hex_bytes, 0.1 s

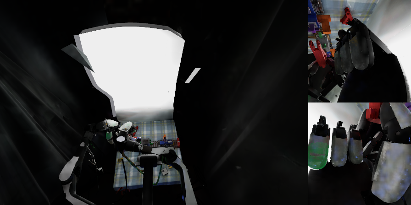R -198 1022 531, -27 96 -1, 5 0 -100, 18, tips 53 100 64, 60 57 69, 27 85 -6, 44 78 -15, 57 75 -29. L -319 1043 547, 57 70 -43, 30 31 90, 90, tips 32 -132 74, 37 -16 84, 19 -77 4, 34 -75 -9, 48 -74 -22. Camera 1183, -2 77 64, 100 3 0

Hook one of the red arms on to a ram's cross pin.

80C7FC821800800800FFF800800800800800800800800800800800800800800800800800800800800800000800800800800800800800800800800800800800800800
